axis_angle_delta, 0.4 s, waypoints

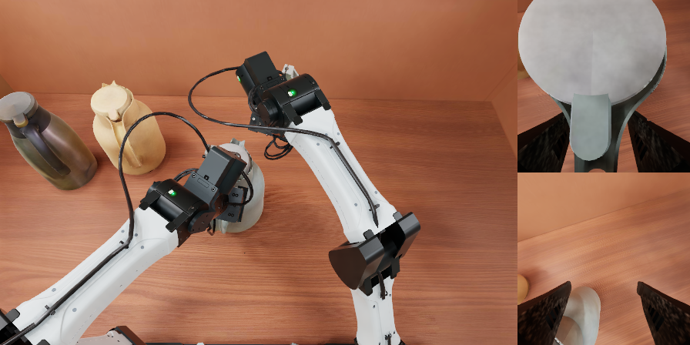R 442 -69 269, 53 -21 -82, -36 -93 1, 93. L 308 67 200, 52 -13 -84, -24 -97 0, 64. Camera 0 7 840, 50 -2 -87, 0 -100 2

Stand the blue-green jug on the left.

right position: 0.0 0.0 -0.1; rotation: 0.39 -0.68 0.62 0.6; gripper: 9.4
left position: 0.0 0.0 -0.1; rotation: 0.42 -0.40 0.81 0.5; gripper: 0.4
